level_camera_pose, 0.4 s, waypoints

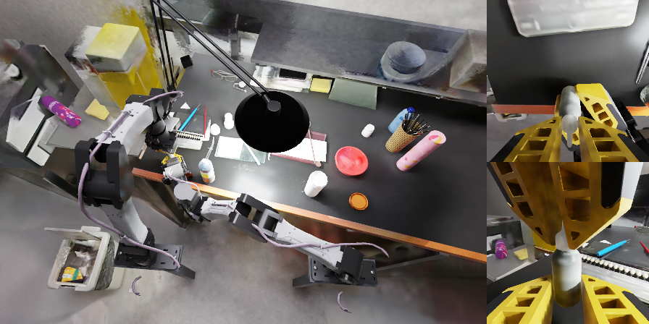R -262 855 459, -36 -11 93, 93 -2 36, 21. L -265 806 464, 1 100 0, 98 -1 -22, 13. Camera 908, 0 89 46, 100 0 0
R434714365464489593593498536021 L434702366501600500598499478013

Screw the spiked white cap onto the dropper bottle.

R434712365464487592593499536004 L434702366501600500579499438000
